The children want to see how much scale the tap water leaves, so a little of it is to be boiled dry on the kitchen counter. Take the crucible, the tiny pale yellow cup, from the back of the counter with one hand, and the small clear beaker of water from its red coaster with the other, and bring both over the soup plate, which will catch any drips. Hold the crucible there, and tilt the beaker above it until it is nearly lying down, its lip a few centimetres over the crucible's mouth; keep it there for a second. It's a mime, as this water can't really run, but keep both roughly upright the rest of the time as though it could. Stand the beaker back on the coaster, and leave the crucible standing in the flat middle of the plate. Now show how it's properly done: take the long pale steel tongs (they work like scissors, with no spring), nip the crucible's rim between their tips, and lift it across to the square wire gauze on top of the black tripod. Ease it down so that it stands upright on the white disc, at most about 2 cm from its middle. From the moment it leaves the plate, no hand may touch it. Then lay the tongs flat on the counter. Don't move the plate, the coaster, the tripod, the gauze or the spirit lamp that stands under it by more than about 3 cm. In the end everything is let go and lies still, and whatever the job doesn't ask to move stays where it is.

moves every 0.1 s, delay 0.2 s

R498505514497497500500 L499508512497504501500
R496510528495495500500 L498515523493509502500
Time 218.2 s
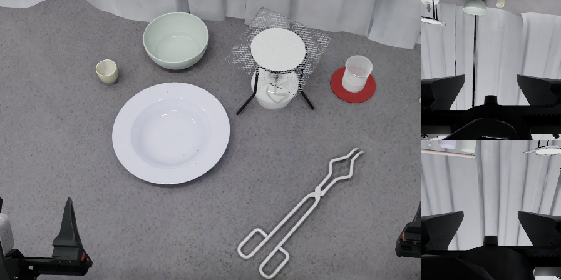C561 R570646314514509599401501514089 L439646311506512599400507506090

R494502531498493501500 L501513525494511502500
R494497531502494501500 L503509527497512502500
R494499534502494500500 L501509531498512503500
R495498533503495500500 L500509530499511503500
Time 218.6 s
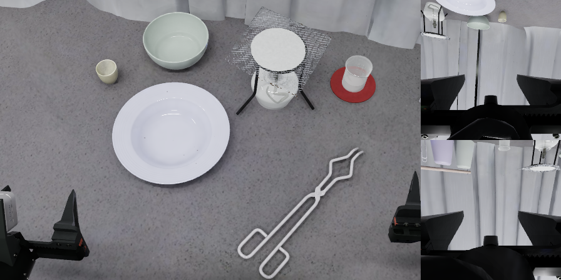C561 R569655322509521597400501509089 L438654318514524596401507513090

R496498532504495500500 L499509531500510503500
R497504532503496500500 L498512532500509503500
R496508532502496500500 L498514532500509503500
R496509532502496500500 L498515532499509503500
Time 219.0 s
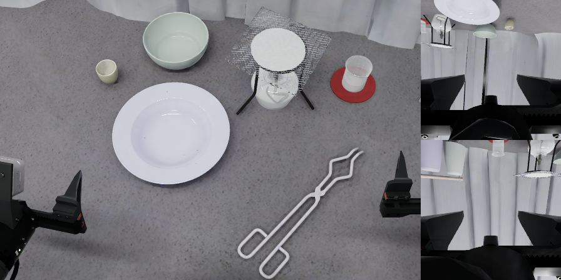C561 R568661335502525597400500502089 L437661331526531592404506526090

R495510532501495500500 L497517532499509503500
R495512531500495500500 L497519531498509503500
R497506520501497500500 L500512518499506502500
R497508520500498500500 L500513518498506502500
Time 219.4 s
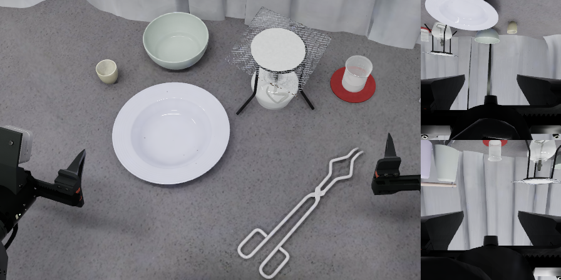C561 R567666345498526596400500498089 L435667342534533588406505534090

R497512526500497500500 L499518525497508502500
R496517530499496500500 L498523529496508502500
R496510519500497500500 L500517516497506501500
R497510519500497500500 L500516516497505501500
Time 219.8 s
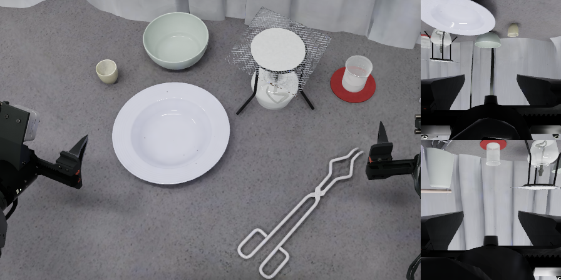C561 R567672353496528596400499496089 L434672352539536584409503541090

R496514525500497500500 L499520523497506501500
R496519529499497500500 L498525528496507501500
R496511519 L501518515497505501500
R496512519499497500500 L502518515497505501500
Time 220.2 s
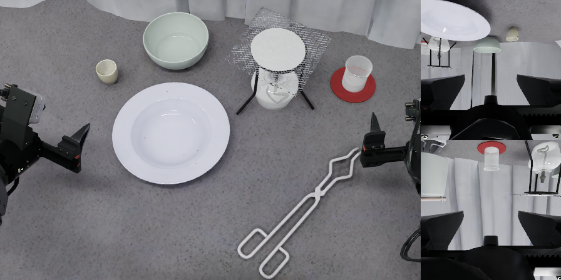C561 R567678363493529595400499493089 L432679363544540580412502548090

R496517525499497500500 L501522524497506501500
R496522528498497500500 L501527528496506501500
R496514517 L503520514497504500500
R495514517498497500500 L503519514497504500500
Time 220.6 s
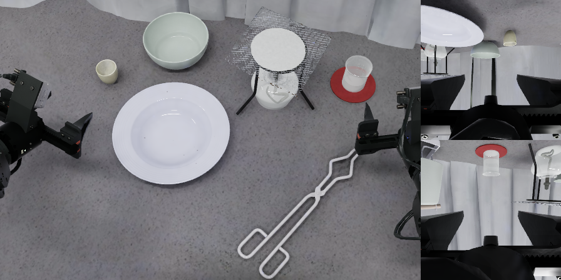C561 R566684371491531595400499491089 L431685373547542577415501552090

R495518524498497500500 L501522523497505500500
R495523528498497500500 L501527528496506501500
R496516517 L503521514496504500500
R496515517498497500500 L503521513496504500500
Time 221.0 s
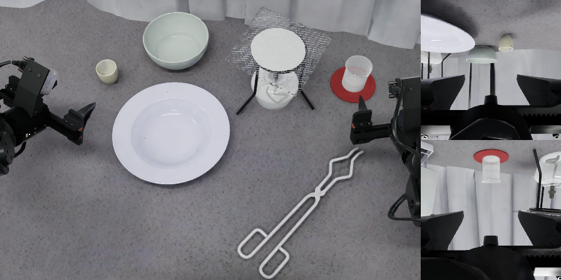C561 R566689378489532594401499489089 L430690381550544575416500555090

R495517524499497500500 L502524522497505500500
R495522525498497500500 L502527524496506501500
R496517516498498500500 L504522513496505500500
R496513514498498500500 L504519510497504500500
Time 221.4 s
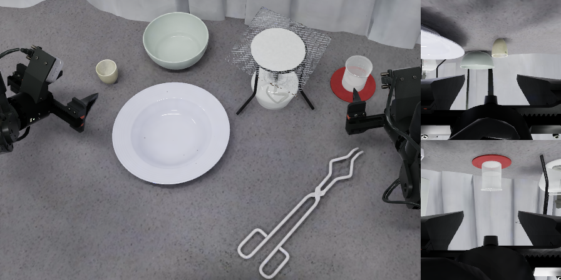C561 R565696387487534593401499486089 L429697391552547571419500559090

R496512515 L503518511497504499500
R496513513 L503519510497503499500
R496512511498498500500 L504518506497503499500
R496510509 L504516505497503500500
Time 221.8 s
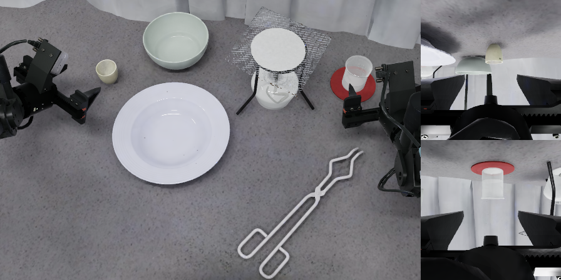C561 R565700391486535593401499486089 L428700396554548569421500561090

R496508508 L505514503497503500500
R496508507 L505513502498503499500
R496508507499498500500 L504514502498502499500
R496508507 L504514502497502499500
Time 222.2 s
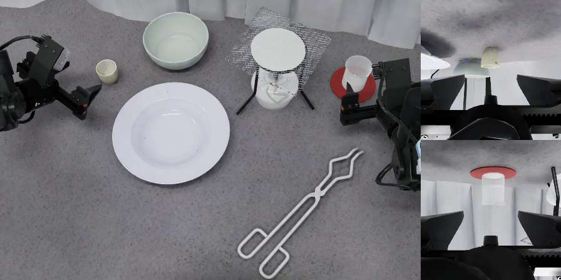C561 R565702394486536592401499485089 L428702400555549568422500563090

R497508506 L504513502497502499500
R497506504 L505512499498502499500
R497504502 L505511497498502499500
R497503502 L505510497
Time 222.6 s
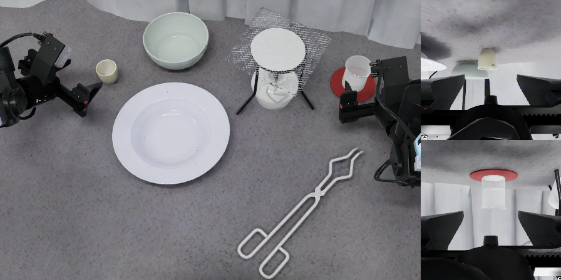C561 R565704396485536592401499484089 L428704402555549567423500563090

R497503502 L505509496
R497503502 L505510496
R497503501 L505510496
R497502500 L504507497
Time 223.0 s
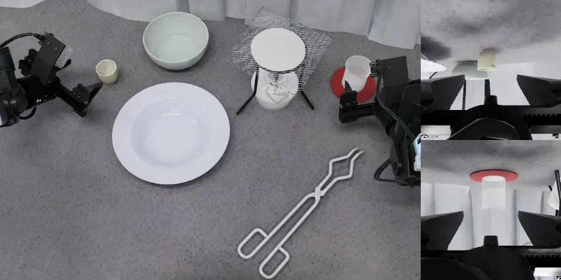C561 R565704396485536592401499484089 L428705402556550567423500564090

R498501501 L502503499
hold
hold
hold
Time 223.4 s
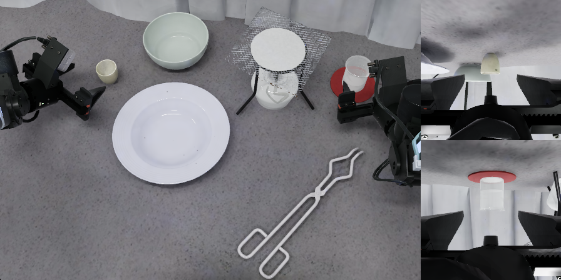C561 R564705396484536592401499483089 L429706401557550566424502565090

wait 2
R498509507501499500495 L506503507500500500495
R496515513501499501495 L512507514501500500495
R496513509 L512507511
R497509509501500500493 L509507510500499500491
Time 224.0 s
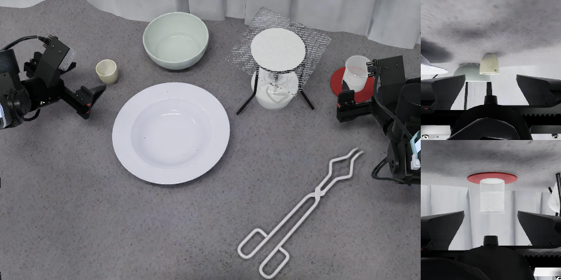C561 R564708399483536592402499482085 L431707404557549566424501565086

R498507512501501500493 L504505511500498501491
R498508511 L504506510500498501495
R499506506 L504505506
R500505505500501501492 L503504505499499500489
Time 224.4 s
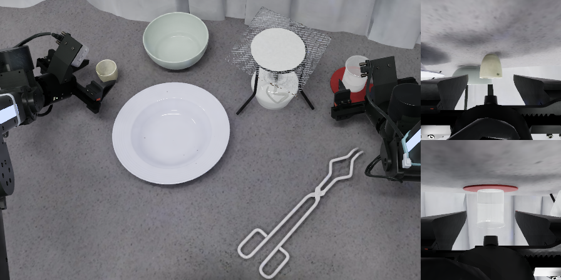C561 R562711402483535592402500482079 L434709407557549566425500566078

R501504506500501501492 L501504506499499500489
R500504506 L502505506499498500495
R500505506 L503506504
R499506506 L503505505
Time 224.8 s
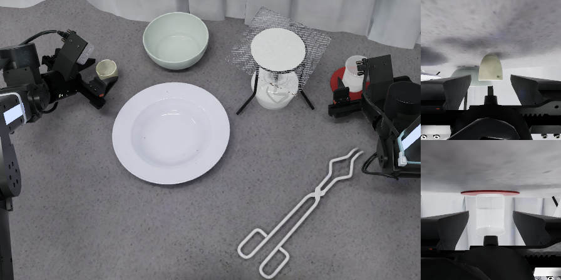C561 R562713405483535592402499482071 L436710409558549566425500566068

R500505506 L502503506
R501503503499501500460 L500502503500499501460
R502501501500501500460 L499502501500499501460
R502500500500501500460 L499502501499499501460
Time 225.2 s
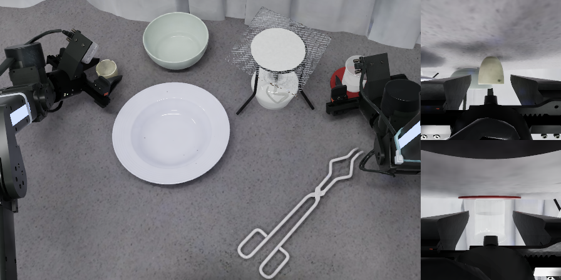C561 R561714407482535592402499481064 L438712410557549566424501566060

R501500500500501500460 L499502501499499500460
R501500501500501500460 L498502501500499500460
R501500501500501500460 L499502500500499501460
hold
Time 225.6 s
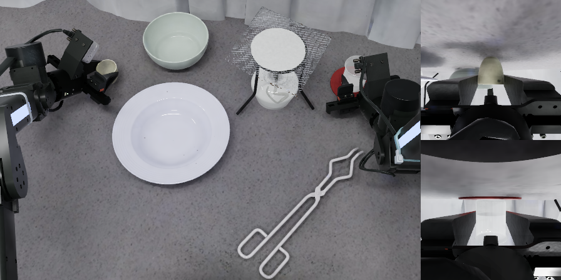C561 R561715407483535592402499482046 L438712411557549566424501566041

L498502500
L499502500
hold
R501485498 L500494499
R502470497 L500488499
R502471499 L500488499
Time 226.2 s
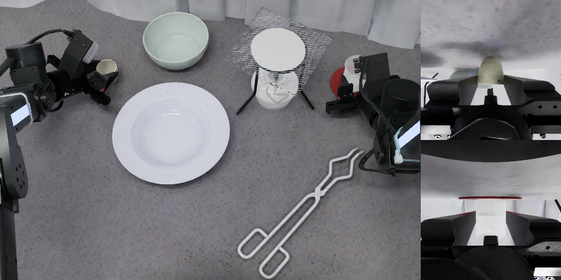C561 R562714406483536592402499482046 L437712410556550566424500565041

R503466499 L504485499502503499490
R504465494 L506483497502504499490
R504460494501498500490 L508482495502506499490
R501455495502498500490 L512481493503508499490
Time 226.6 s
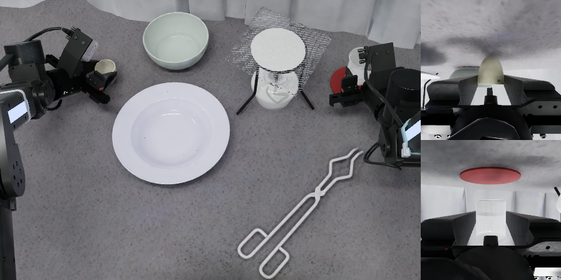C561 R562704405484537591401499483046 L438710409556552565424502565041

R499458493 L515483490503509498490
R497459493501498500490 L516483489503510498490
R498472496 L511486493503508499490
R492473497 L511486493503508499490
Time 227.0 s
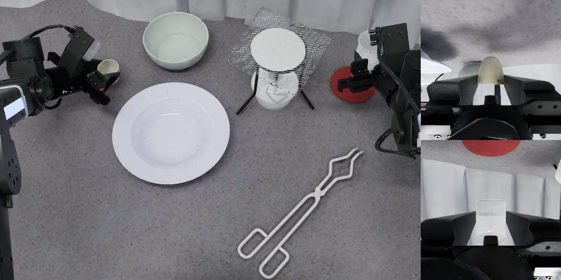C561 R563688403483536592402499482046 L441706405562551560429502571041

R486470495500497500490 L514485489503509499490
R482461496501497500490 L517483487503510498490
R475464497502496500490 L518482487504511498490
R470474495501495500490 L517482487504511498490
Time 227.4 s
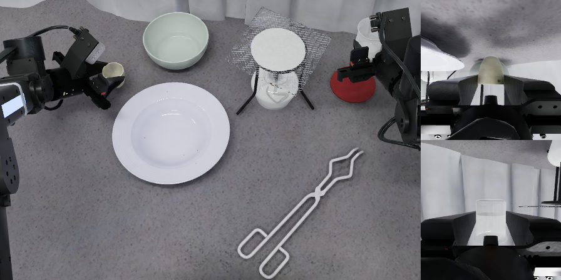C561 R558678402481536591402499480046 L445703401566551555435502576041

R469482494500494500490 L516483487503511498490
R468487494501493500490 L516483487503510498490
R466491493501493500490 L516484487503510498490
R462494492501492500490 L516484487503510498490
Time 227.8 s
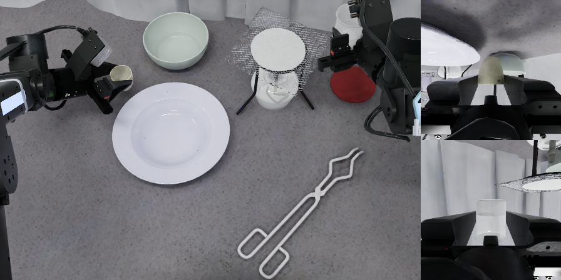C561 R548672401475536590403499474046 L449700396572550549443502582041

R474493495501494500490 L512486491502508498490
R476493496502494500490 L511486491502508497490
R471493495502492500490 L512485490503509497490
R461493493502490500490 L515483488503510497490
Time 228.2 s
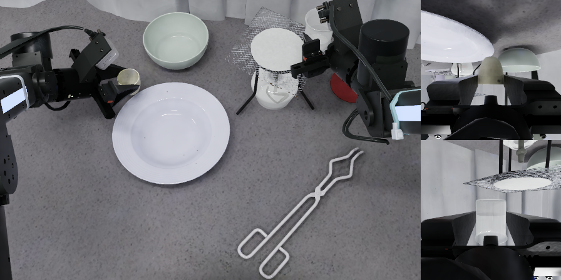C561 R536672398468537587406498466046 L453697392576550542451502587041

R470493495502492500490 L513484491503508498490
R473495496502493500490 L513485491503507498490
R470497496502492500490 L513485489502508497490
R461498493502490500490 L515484487502510497490
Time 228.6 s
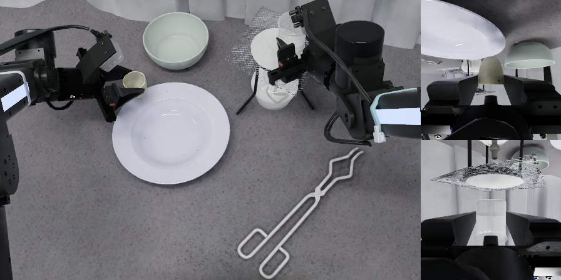C561 R524671396460536584410498457046 L457694388579549536458501591041

R471497494501492500490 L512486490502508497490
R472496495501493500490 L511484491503507497490
R469496496502492500490 L512483490503508497490
R461498493502490500490 L515482487503509496490
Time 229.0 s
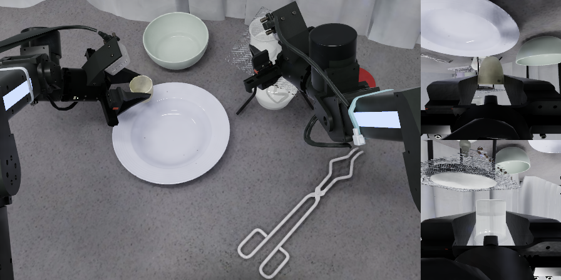C561 R511672394451536579414498448046 L460692384582549529466502594041

R472498494501492500490 L512485490502507496490
R473497495501493500490 L512485491502507497490
R469497496501493500490 L512484489502508497490
R463497493501491500490 L514483488502509497490
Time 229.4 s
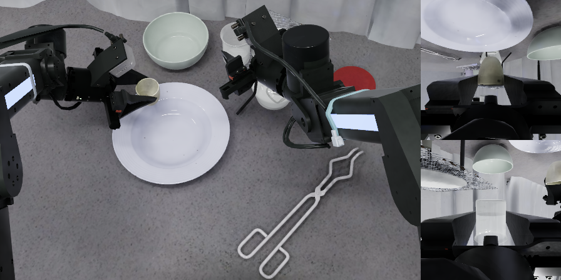C561 R499672393444536575420499440046 L464689380585548522474502597041

R471498493501492500490 L512484491502507496490
R478497496501494501490 L510485492502506496490
R481497498501495501490 L509486493502506496490
R480497496501494500490 L509486494502505496490
